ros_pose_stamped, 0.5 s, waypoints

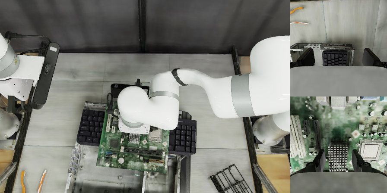R -54 -6 151, 4 0 -100, -7 -100 -1, 57. L -5 299 326, 2 2 -100, 100 -5 2, 89. Camera -312 -37 973, 43 0 -90, 2 -100 1
right_pose: {position: {x: -0.0537, y: -0.0059, z: 0.1505}, orientation: {x: -0.999, y: 0.037, z: -0.022, w: 0.002}}
right_gripper: {position: 0.0565}
left_pose: {position: {x: -0.0049, y: 0.2994, z: 0.3263}, orientation: {x: -0.725, y: -0.689, z: -0.015, w: 0.003}}
left_gripper: {position: 0.0888}

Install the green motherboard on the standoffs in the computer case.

right_pose: {position: {x: -0.0533, y: -0.0065, z: 0.1484}, orientation: {x: -0.999, y: 0.036, z: -0.022, w: 0.001}}
right_gripper: {position: 0.0521}
